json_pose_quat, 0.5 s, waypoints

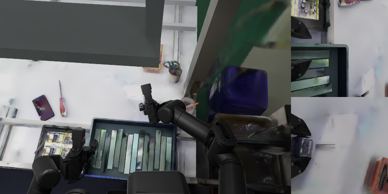R 558 45 34, 48 17 -86, 33 -94 0, 44. L 304 301 147, 58 -1 -82, -1 -100 0, 46. Camera 67 25 1281, 39 3 -92, 7 -100 0
{"right": {"position": [0.558, 0.045, 0.034], "rotation": [0.043, -0.951, -0.163, -0.260], "gripper": 0.044}, "left": {"position": [0.304, 0.301, 0.147], "rotation": [0.002, 0.953, -0.005, 0.302], "gripper": 0.046}}

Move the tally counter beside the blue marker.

{"right": {"position": [0.551, 0.024, 0.046], "rotation": [0.031, -0.958, -0.119, -0.258], "gripper": 0.034}, "left": {"position": [0.304, 0.300, 0.147], "gripper": 0.045}}
